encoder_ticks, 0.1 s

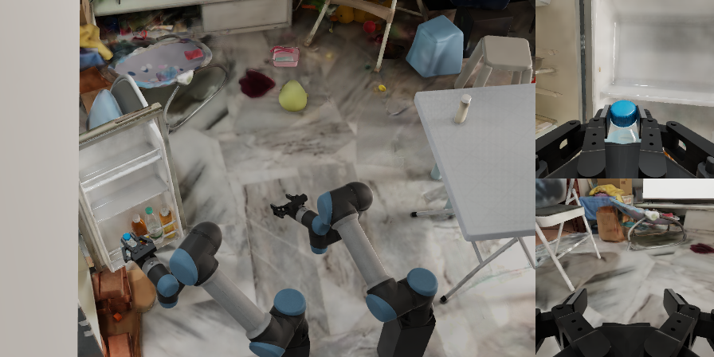R joints -163 -17 92 -237 -77 -2, 678 157 398, 82 49 -30, 50 -86 -3, 85. L joints -129 -43 111 -246 -112 -3, 397 816 654, 87 49 -2, 49 -87 7, 28. Camera -1178 539 2800, 64 -11 -76, -17 -98 0
195,1853,3096,-649,1173,2022,85,585,1554,3308,-756,772,2010,28

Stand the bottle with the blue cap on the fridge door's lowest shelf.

170,1959,3072,-741,1140,2048,85,585,1554,3308,-756,772,2010,0
